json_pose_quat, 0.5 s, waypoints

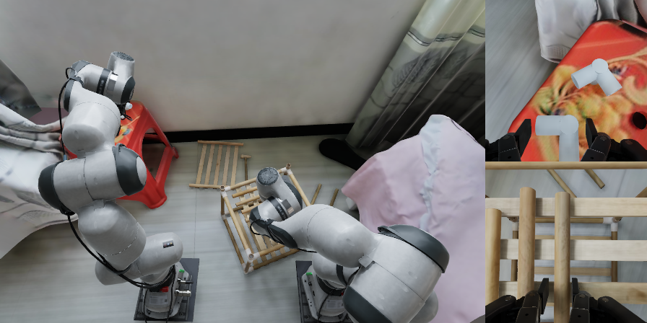R 262 -120 294, 8 -18 -98, -92 -38 -1, 30. L 500 584 506, -25 43 -87, 86 50 0, 66. Camera -170 26 1345, 54 0 -84, 2 -100 2
{"right": {"position": [0.262, -0.120, 0.294], "rotation": [0.054, 0.827, -0.553, 0.085], "gripper": 0.030}, "left": {"position": [0.500, 0.584, 0.506], "rotation": [0.226, -0.482, -0.837, -0.127], "gripper": 0.066}}

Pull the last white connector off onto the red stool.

{"right": {"position": [0.266, -0.128, 0.321], "rotation": [0.053, 0.832, -0.547, 0.074]}, "left": {"position": [0.496, 0.583, 0.543], "rotation": [0.225, -0.482, -0.837, -0.127]}}
